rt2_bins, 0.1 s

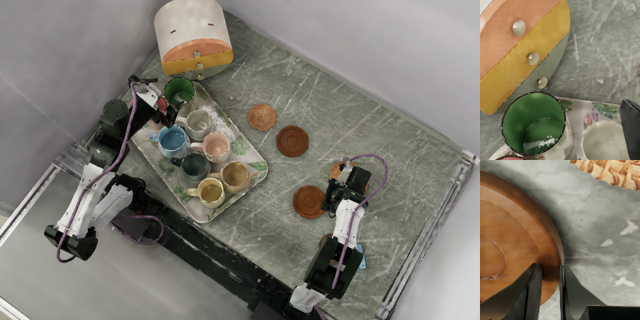R 336 -229 25, 20 25 -95, 31 -93 -18, 11. L 282 316 331, 98 -8 -16, -10 -99 -13, 92. Camera -21 -125 1439, 22 15 -96, 56 -83 0

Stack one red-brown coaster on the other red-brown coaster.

0 128 128 135 128 128 128 255 128 128 128 128 128 128 2
